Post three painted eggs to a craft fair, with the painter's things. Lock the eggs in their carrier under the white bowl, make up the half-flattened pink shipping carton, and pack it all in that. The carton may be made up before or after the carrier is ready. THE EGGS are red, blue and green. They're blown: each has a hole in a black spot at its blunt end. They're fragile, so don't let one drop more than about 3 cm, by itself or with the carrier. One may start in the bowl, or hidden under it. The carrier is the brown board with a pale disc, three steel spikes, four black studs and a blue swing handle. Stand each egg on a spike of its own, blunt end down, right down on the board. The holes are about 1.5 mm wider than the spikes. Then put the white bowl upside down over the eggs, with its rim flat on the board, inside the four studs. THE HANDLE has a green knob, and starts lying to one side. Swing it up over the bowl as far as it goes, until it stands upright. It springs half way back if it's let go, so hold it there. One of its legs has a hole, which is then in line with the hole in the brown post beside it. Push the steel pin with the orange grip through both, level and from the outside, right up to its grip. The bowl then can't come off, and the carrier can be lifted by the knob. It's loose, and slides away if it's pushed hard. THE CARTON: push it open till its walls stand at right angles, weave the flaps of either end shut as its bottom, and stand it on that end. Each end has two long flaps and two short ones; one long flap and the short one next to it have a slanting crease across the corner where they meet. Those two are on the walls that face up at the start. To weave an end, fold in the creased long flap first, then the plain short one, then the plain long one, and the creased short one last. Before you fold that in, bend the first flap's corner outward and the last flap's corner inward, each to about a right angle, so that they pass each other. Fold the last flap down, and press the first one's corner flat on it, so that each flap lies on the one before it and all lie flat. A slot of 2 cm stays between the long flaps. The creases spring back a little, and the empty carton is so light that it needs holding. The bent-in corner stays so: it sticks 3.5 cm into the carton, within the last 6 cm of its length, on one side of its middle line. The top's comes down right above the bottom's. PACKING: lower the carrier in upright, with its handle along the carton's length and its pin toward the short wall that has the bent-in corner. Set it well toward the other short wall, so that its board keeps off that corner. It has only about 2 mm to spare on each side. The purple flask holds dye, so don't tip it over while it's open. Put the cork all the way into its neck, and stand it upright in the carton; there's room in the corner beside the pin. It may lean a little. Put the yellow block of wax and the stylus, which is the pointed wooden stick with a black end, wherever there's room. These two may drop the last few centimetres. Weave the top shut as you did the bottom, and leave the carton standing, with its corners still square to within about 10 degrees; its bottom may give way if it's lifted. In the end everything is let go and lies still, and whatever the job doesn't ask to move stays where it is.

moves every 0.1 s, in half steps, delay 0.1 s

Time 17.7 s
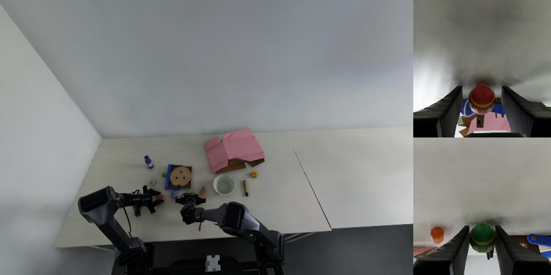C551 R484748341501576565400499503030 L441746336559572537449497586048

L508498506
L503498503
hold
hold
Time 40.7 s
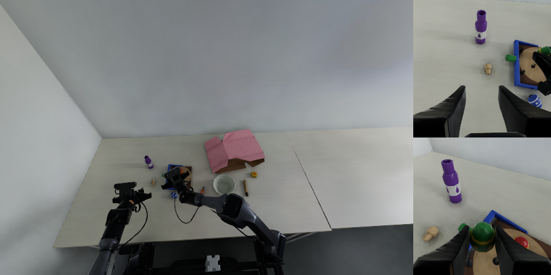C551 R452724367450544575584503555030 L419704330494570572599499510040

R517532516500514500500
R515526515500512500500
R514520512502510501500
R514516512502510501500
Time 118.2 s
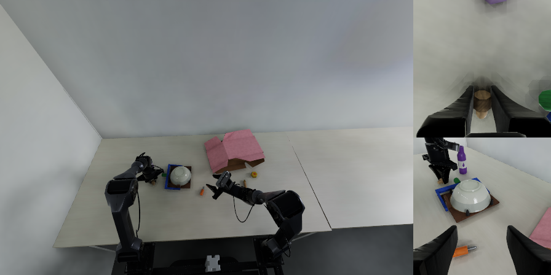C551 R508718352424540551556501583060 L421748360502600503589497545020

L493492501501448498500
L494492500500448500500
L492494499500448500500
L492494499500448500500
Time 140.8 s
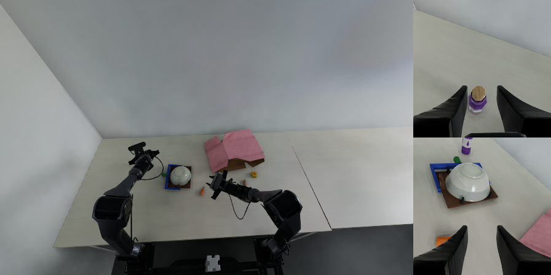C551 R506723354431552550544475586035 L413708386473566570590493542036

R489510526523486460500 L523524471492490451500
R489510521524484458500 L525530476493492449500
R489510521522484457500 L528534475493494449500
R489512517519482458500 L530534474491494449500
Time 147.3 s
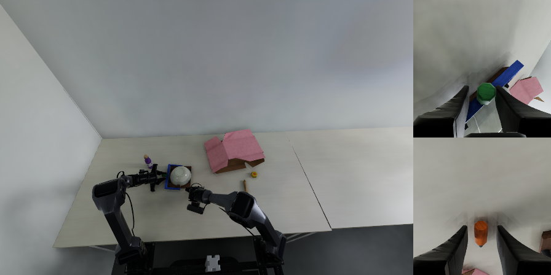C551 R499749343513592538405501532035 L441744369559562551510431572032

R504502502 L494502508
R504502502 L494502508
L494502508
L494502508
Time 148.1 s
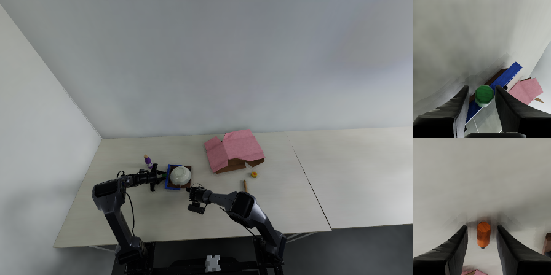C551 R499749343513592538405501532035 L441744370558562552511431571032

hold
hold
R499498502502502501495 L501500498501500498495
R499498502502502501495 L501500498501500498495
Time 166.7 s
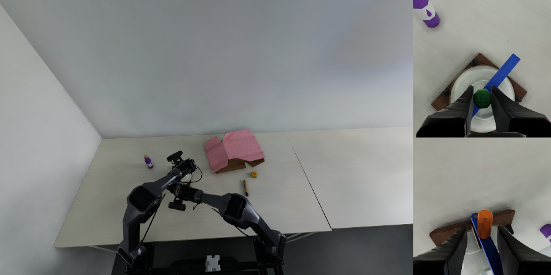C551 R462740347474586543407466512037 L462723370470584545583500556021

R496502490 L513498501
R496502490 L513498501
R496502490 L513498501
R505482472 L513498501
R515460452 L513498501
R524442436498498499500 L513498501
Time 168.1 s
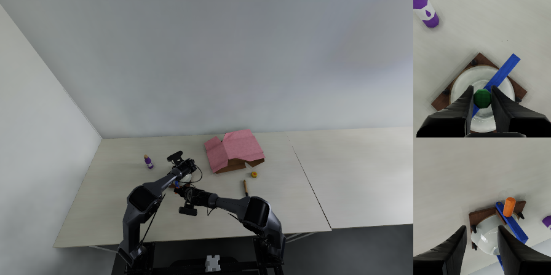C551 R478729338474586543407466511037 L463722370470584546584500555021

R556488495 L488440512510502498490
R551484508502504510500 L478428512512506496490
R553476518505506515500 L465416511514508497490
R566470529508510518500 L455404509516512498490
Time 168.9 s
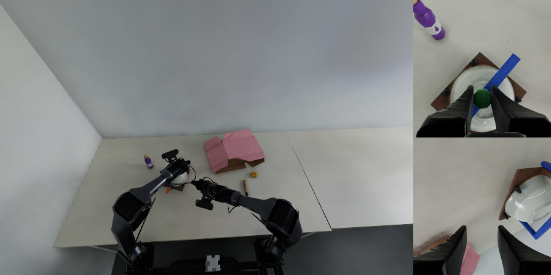C551 R499720346466579551413452516037 L456713366477585548592503539021

R552482511505506515500 L460434512518518494490
R553482509507506516500 L456434512517518496490
R560480507508506516500 L450436510519522497490
R564480507508508518500 L451436508519526495490
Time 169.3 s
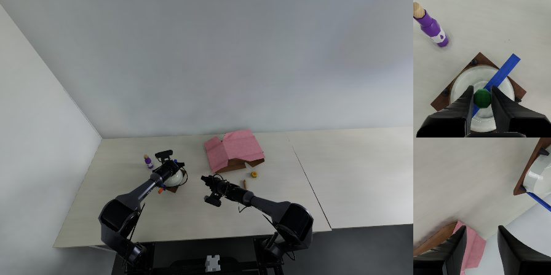C551 R508716350462574556418445517037 L450710364483585550596502528021

R560480506508508518500 L441436506519532495490
R552482504508508516500 L431434504520538498490
R560478507512510518500 L429440505522538498490
R568476509516510519500 L430444506522536498490
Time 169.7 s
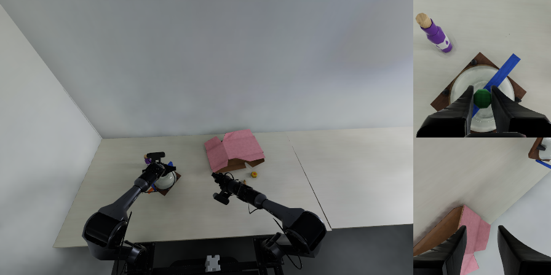C551 R519712353459567563425436519037 L441708360494586551600502509021

R566476508516512519500 L440446510522530498490
R566474508515514521500 L442450510522528498490
R567472510517514522500 L441454512524528499490
R571470512518514525500 L437456511523526501490
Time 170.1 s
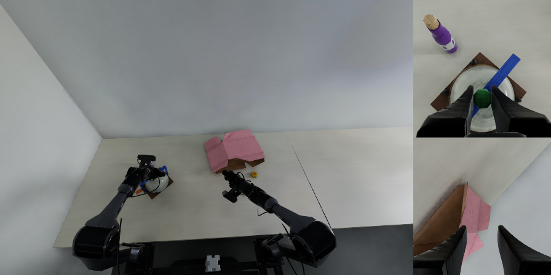C551 R533706357459554573434427518037 L431708356507586550599500485021

R570470514515512526500 L433462511523526503490
R569472518514510530500 L432468508523524503490
R564472518511510531500 L432474507520524504490
R561482525506506533500 L434482503516522502490
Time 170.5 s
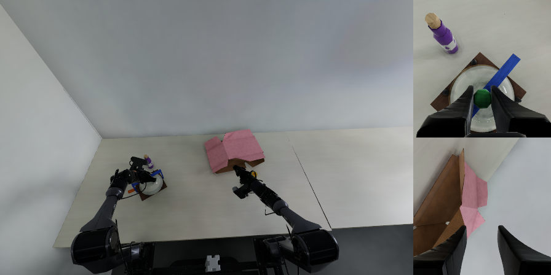C551 R547700362459540582446417514037 L422710353517585550594500467021

R561494532500504532500 L436490502514522504490
R560500538495502533500 L437500500510522502490
R536496528496498524500 L453494504510512502490
R537502531495498524500 L459504505509508499490
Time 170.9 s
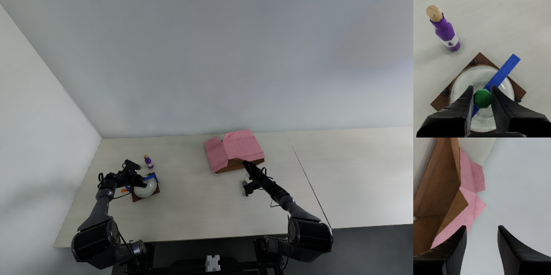C551 R557699368457535583458411516037 L415713351524584548588502453021

R544510535493498523500 L461514505509506499490
R555516544490500524500 L459526505507508499490
R536510532492500520500 L465514507507504499490
R538516529492498520500 L475502509507498499490
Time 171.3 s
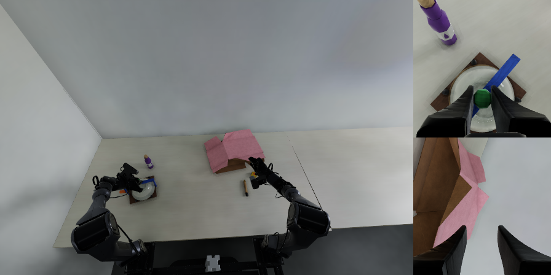C551 R567700375454533583469407520037 L411721349529585545583501444021

R544524529490498520500 L480492511507494499490
R556532536489498521500 L485494511504492500490
R539524525491498516500 L484494508504492500490
R537528522491498518500 L485498505503490499490
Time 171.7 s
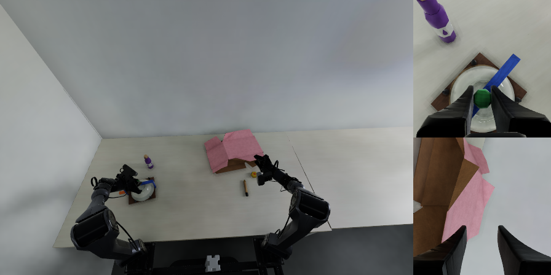C551 R575704380452532581476406523037 L411722349530584545582501443021

R541536521491498518500 L488502502501492498490
R550542525488500519500 L490508498499492497490
R538534518491500516500 L490508498498492499490
R529530514492498514500 L490508498498492499490
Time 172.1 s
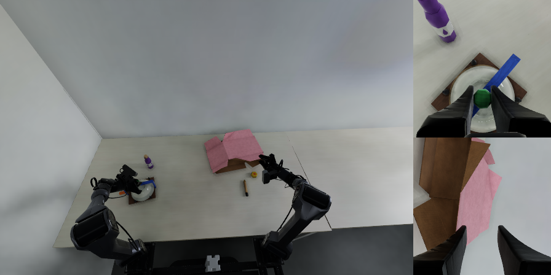C551 R585711384450533580484406529037 L410722349530584546582501443021

R521526511493498512500 L490508498498492499490
R520526508493498512500 L490508498498492499490
R517522507494500510500 L490508498498492499490
R511518505495500511500 L490508498498494499490
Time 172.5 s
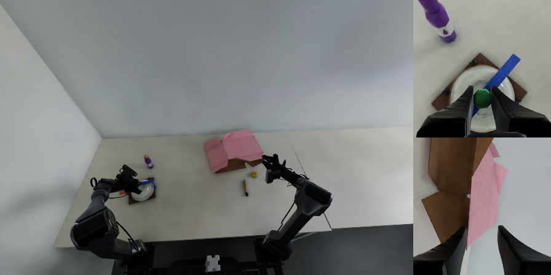C551 R590715385448533579487406531037 L410722349530584546582501443021

R507514505496498509500 L490508498498494499490
R505512504496498509500 L490506498498494499490
R505512504497498507500 L490506498498494499490
R505512504497500507500 L490506498498492499490
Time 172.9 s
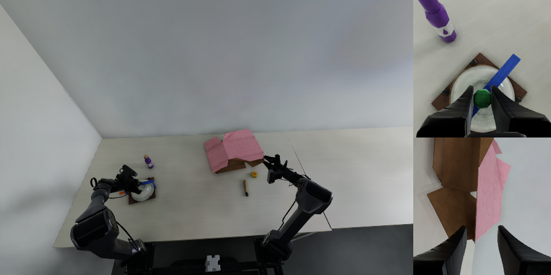C551 R593717386448533578489406532037 L410722349530584546582501443021

R502512505497500507500 L490508498498494499490
R498508504497500507500 L492508499496494498490
R495504502497498507500 L490506498498494499490
R493500501498498506500 L490506498498492499490
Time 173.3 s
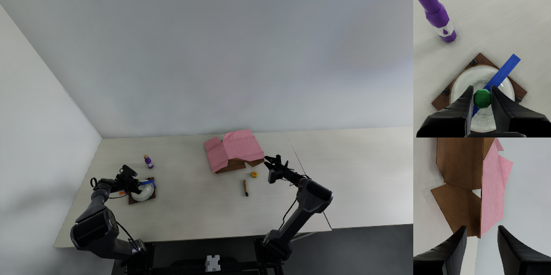C551 R594719387447533578490406533037 L410722349530584546582501443021

R491500501 L492508499498494499490
R491500501 L492506499498494499490
R491500501 L490506498498494499490
R491500501 L490506498498494499490
R491500501 L492506499498494499490
R491500501 L492506499498494499490
R491500501 L492508499496494498490
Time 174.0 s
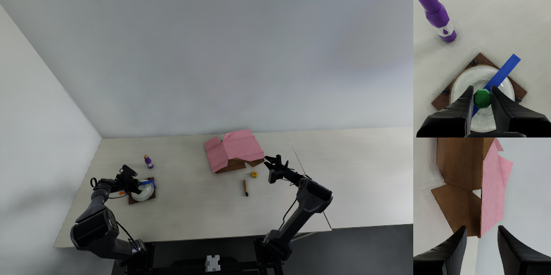C551 R594719387447533578491406534037 L410722349530584546582501443021

R491500501 L492508499498494499490
R493500501 L492506499498494499490
R496500500 L492506499498494499490
L492506499498494499490
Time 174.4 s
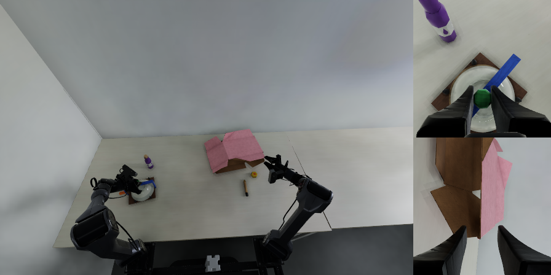C551 R594719387446533578492406534037 L410722349530584546582501443021

L492506499498494499490
L492506499498494499490
R497502501499500502492 L492506499498494499521
R498502499499500502493 L492506499498494499521
L490478487499496497514
L489446478
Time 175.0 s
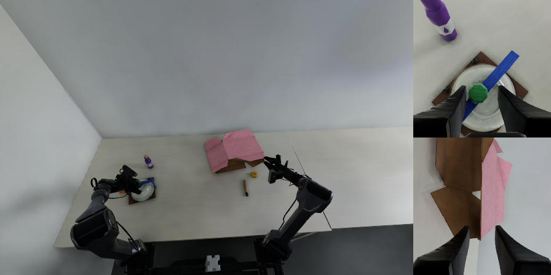C551 R594719387446533578492406534031 L410723348529584546583502444040

L490424472
L518430494502506494500
L545450517503512493500
L566464534504516491500
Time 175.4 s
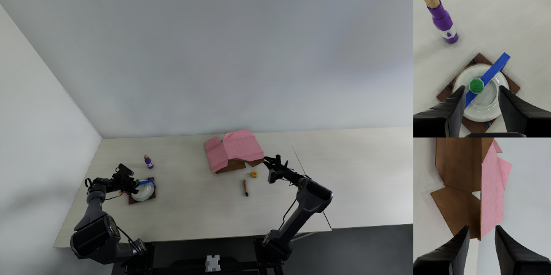C551 R594719387446533578492406534031 L410715347531583546582501443040

L551472528503512493500
L553480533504510491500
L560488538504512491500
L574490546505514489500
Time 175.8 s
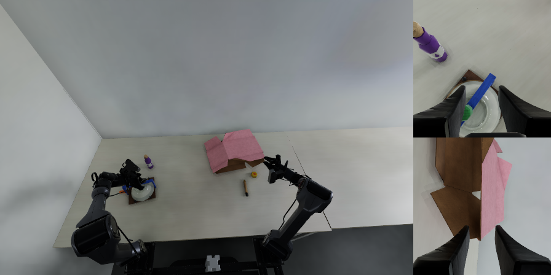C551 R594719387446533578492406534031 L422712352539581543576499434040

L552490537504510491500
L550492540506508492500
L555494544506510492500
L569494552508514490500
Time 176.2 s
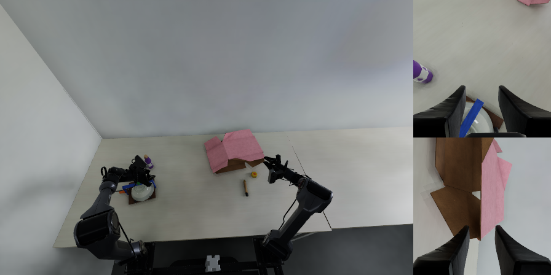C551 R594719387446533578492406534031 L431712357545579541571496429040

L549492540508510492500
L550494540508510492500
L555498544508512492500
L569500552508514492500
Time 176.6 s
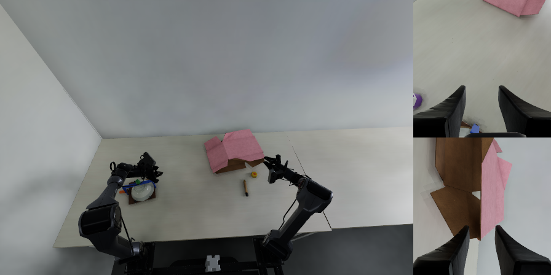C551 R594719387446533578492406534031 L442713363552576539564495423040

L550498540505510493500
L550500540505510493500
L555502544508512492500
L568506550508514490500
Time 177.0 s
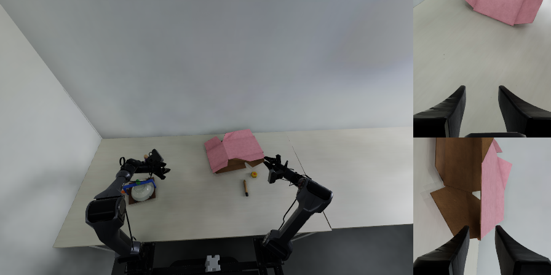C551 R594719387446533578492406534031 L450715369557574537559495419040

L551500538506510492500
L551502538506510492500
L556504543508512492500
L568510550508516490500
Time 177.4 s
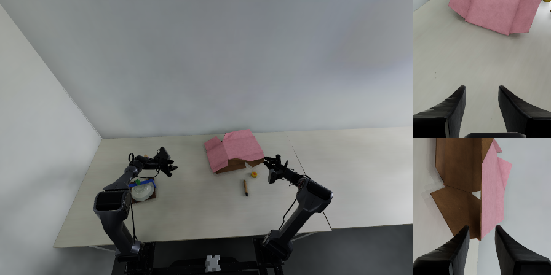C551 R594719387446533578492406534031 L460718375562571534552495415040

L549504538506510492500
L549506538506510492500
L555510540506512492500
L570514546506516490500
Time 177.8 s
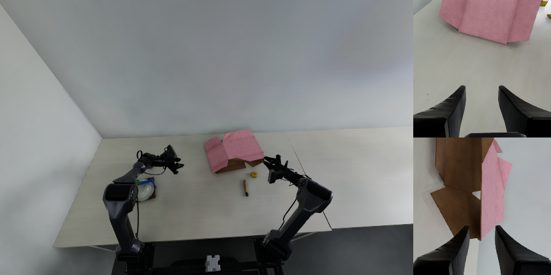C551 R594719387446533578492406534031 L470722382567567531545496411040

L552506532506512492500
L552508530506512492500
L557510534504514491500
L569516542505516489500
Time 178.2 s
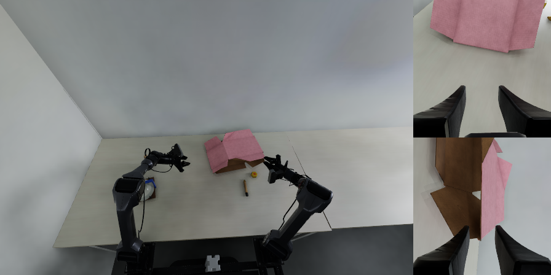C551 R594719387446533578492406534031 L478726387570565528539497408040

L553508528504512491500
L551510528504514491500
L555514534505514489500
L563518537505516489500
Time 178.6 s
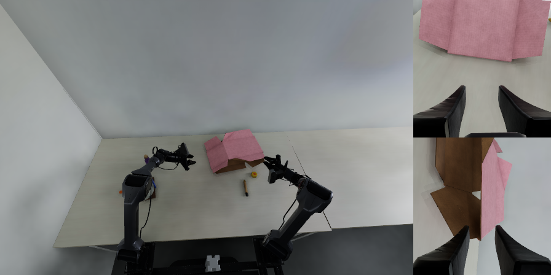C551 R594719387446533578492406534031 L488732393575562524532498405040

L550512525504512491500
L542508519503512493500
L535504519503510493500
L531504519503508493500
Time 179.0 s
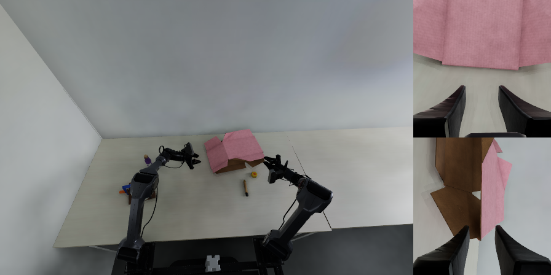C551 R594719387446533578492406534031 L496737397578559520526499403040

L529504514500508494500
L524502510500506494500
L520496508500506494500
L517494507500504496500
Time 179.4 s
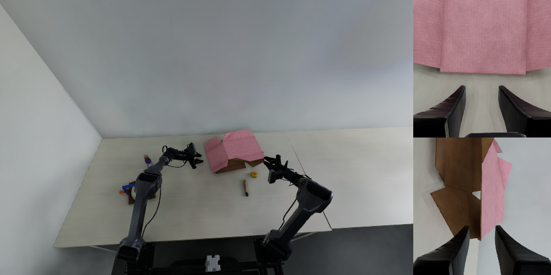C551 R594719387446533578492406534031 L499740399579558518523500403040

L516494509500504496500
L514494508500504496500
L515494506500506496500
L510492502
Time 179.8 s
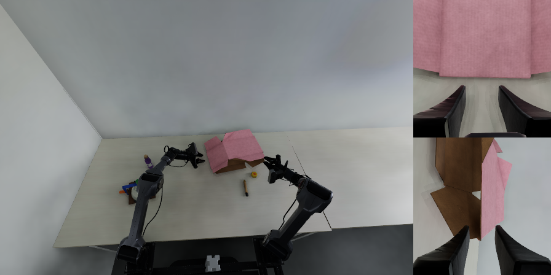C551 R594719387446533578492406534031 L502742401580557518521500402040

L506490500
L503486499
L501486498
L501486498
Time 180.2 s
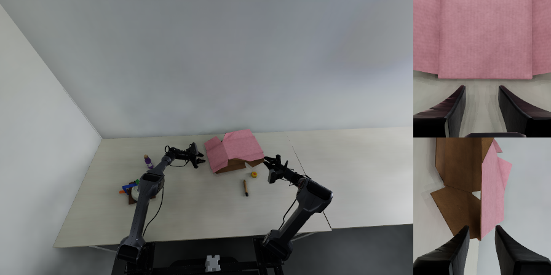C551 R594719387446533578492406534031 L502742401581556517520500402040

L501486498
L501486498
L501486498
L501486498
L500486500
L499488502
L498492504
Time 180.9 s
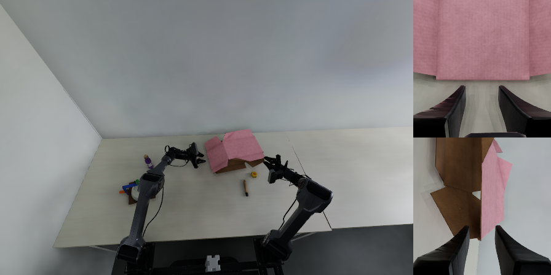C551 R594719387446533578492406534031 L503741401581556515519499402040

L498494504
L497494503
L497496501
L497496501
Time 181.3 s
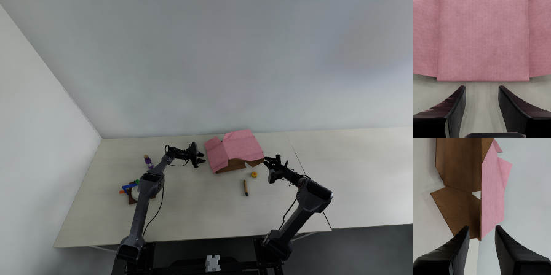C551 R594719387446533578492406534031 L503741401581556516519499402040

L497496501
L497496501
L497496501
L497496501
L497496501
L497496501
L497496501
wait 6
R488506512 L508510501500498500460
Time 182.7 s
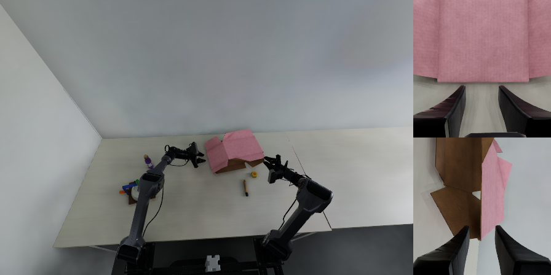C551 R594719387446533578492406534031 L503740401581556516519500402040

R479510524 L515516500500498500460
R475514529500498500500 L518520503500498500475
R486510522 L516518502500498500495
R496506524 L518520503
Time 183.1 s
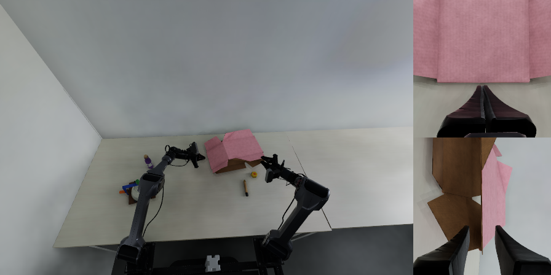C551 R589720389444532576494406535031 L504741401581556516519500402000

R500504526 L517518505
R500504526502502494500 L517516505
R498504525 L517516505
R499504523 L517514505
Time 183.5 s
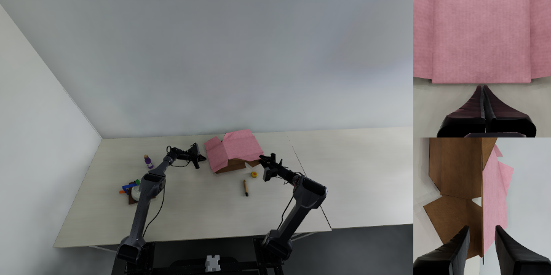C551 R587722391444532576495406535031 L505743400581556515519500402000

R501504524502502494500 L517514507
R502504522502502494500 L517514507
R503502519502502494500 L513512505
R505500513502502494500 L510510506
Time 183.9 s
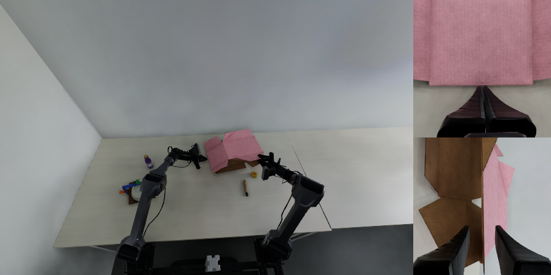C551 R586723393444532576495406535031 L506744401581556515519500402000

R508498512502502494500 L508508506
R509498510502502494500 L508508506
R509498510500502494500 L508508506
R509500510500502494500 L508508506
R509498510500502494500 L508508506
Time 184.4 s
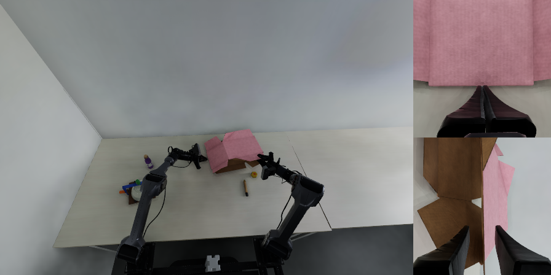C551 R586723394444532576495407535031 L507744401581556516519500402000

R509498510502502494500 L507508503
R509496510 L507508503
R507496509 L507508503
R508496508 L507508503
R508496508 L507508503
R508498508502500494500 L507508503
R508498508502500494500 L507508503
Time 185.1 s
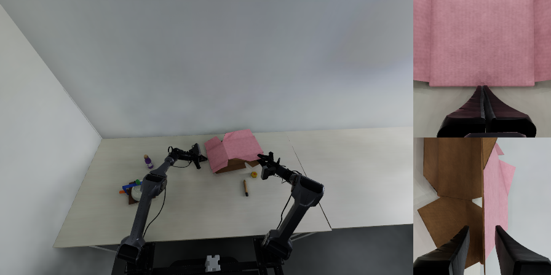C551 R586723394444532577495407535031 L507745401581556516520500402000

R508496508502500494500 L506506502
R507496509
R507496509
R506498507 L501496503
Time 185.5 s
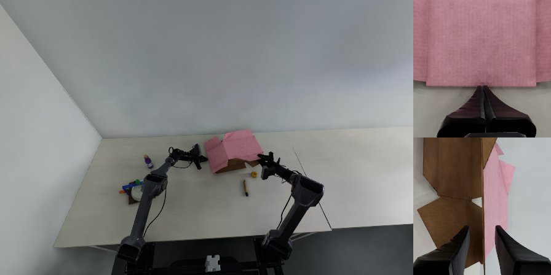C551 R586723394444532577495407535031 L508746401581556516520499402000

R506498507
R506498507
R506498507
R506498507
R506498507
R507500505
R505500504
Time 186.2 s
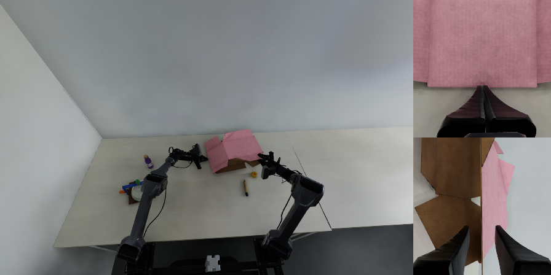C551 R586722395445532577494406535031 L508745401581556516520499402000

hold
R502502501501500498469
R500502500499500497469
R500502500499500497484
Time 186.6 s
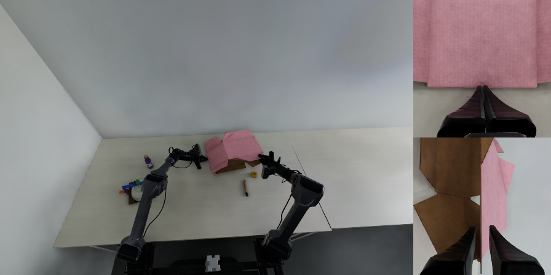C551 R587722395445532577494406534010 L508745401581556516520499402000

hold
hold
hold
hold
hold
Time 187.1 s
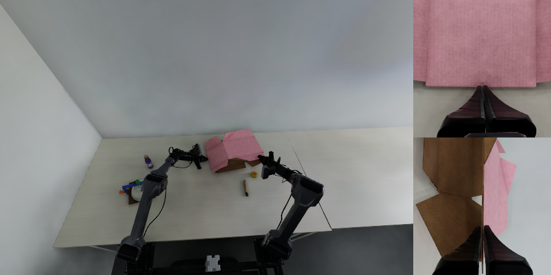C551 R587723395445533577493407535003 L508745401581556516520499402000

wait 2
R486482496
R471468492
R458458487
R450454486
